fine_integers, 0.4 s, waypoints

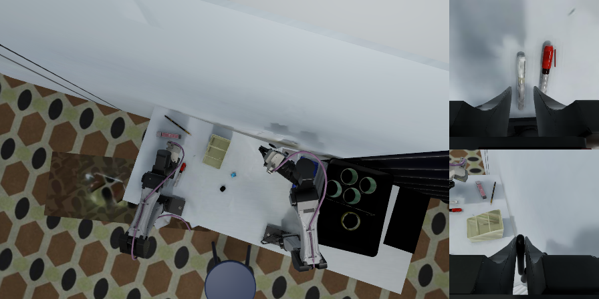R 351 -42 400, 35 89 -29, 93 -30 22, 10. L 176 314 85, 36 -2 -93, -8 -100 -1, 30. Camera 251 63 1471, 6 2 -100, 28 -96 -1
35083,-4175,39953,-16302,-14137,-14216,1036,17586,31422,8548,30856,-1323,5721,3011

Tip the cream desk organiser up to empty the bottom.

35071,-4154,39968,-16278,-14143,-14219,0,17181,31875,7671,30830,-1645,5299,3028
